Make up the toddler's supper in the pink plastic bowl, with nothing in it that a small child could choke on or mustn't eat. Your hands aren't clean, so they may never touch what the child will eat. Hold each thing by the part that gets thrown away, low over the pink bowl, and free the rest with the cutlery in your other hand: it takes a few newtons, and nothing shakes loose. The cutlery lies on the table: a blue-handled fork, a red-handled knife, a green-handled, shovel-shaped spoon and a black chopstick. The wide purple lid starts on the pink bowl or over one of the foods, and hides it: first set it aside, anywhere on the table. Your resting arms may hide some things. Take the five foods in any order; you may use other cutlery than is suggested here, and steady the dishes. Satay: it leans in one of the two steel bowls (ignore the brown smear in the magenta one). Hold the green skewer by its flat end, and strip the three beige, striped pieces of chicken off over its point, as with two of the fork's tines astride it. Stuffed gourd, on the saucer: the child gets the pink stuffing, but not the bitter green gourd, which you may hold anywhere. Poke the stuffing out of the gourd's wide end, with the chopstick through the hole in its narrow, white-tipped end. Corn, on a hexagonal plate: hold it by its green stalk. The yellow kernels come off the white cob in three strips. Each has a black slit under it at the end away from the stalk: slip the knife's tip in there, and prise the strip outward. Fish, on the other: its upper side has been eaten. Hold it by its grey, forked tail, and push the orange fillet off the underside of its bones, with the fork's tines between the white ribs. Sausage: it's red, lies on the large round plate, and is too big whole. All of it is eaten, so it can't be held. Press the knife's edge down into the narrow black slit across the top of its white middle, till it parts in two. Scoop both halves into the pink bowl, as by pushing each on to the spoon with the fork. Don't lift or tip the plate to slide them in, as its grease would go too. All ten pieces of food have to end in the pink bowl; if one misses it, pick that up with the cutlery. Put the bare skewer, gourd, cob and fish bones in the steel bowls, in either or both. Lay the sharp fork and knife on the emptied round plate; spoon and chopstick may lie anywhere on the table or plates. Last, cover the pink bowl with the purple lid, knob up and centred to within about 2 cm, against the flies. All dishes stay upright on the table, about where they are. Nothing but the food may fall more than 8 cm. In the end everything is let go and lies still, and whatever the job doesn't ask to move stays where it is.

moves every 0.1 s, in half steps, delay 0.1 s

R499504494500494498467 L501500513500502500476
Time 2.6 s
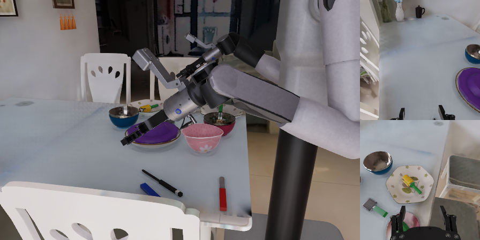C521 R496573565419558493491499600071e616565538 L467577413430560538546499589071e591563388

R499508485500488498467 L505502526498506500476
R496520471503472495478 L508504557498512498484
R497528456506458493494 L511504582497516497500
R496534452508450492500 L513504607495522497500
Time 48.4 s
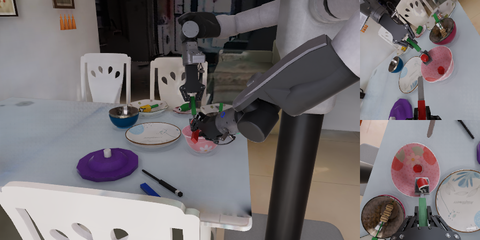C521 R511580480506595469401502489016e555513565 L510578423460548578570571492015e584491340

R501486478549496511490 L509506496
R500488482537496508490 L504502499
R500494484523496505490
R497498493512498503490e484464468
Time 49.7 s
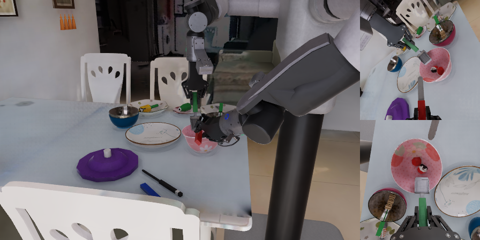C521 R512576476501600501401501487016e541494547 L512579423460548578572569494015e583490340

R492458529485508501490e529464553
R482484553478512506490
R487508579465518503490
R491522590457520501490
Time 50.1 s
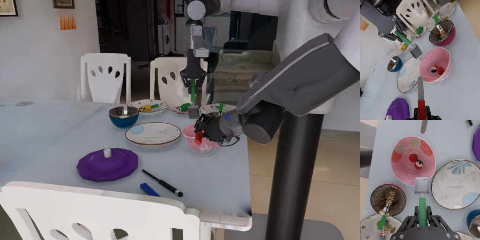C521 R510568482499599487400498492016e548490559 L512579423460548578572569494015e583490340

R492530584464520498490e597548601
R495530569472518498490
R494546564471516500490
R493568570467516499490
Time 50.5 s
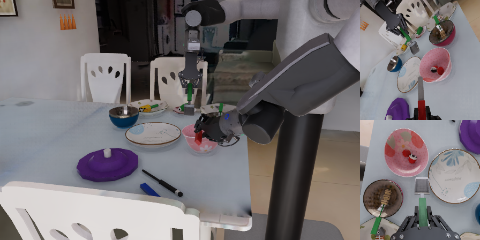C521 R508572495496594466400497503016e564498577 L512579423460548578572569494015e583490340

R494588583464520496490
R493598589462522498490
R493596580470520498490
R498590565478516497490
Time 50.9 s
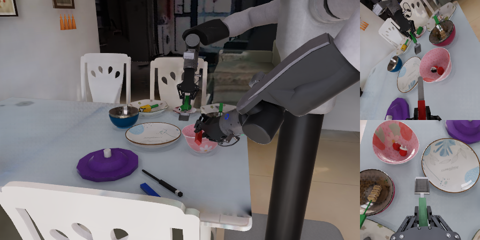C521 R505586509490581442401498515016e579508585 L512579423460548578572569494015e583490340

R501568533488508497490e510542494
R505554515e502534490
R503528495
R501516496
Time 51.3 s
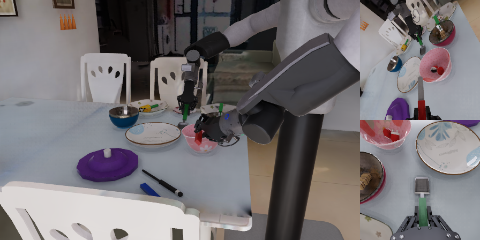C521 R505601518486575435402501522016e582515584 L512579423460548578572569494015e583490340

R498508500498500500520
R500504500498500500520
R500502498500500500517
hold
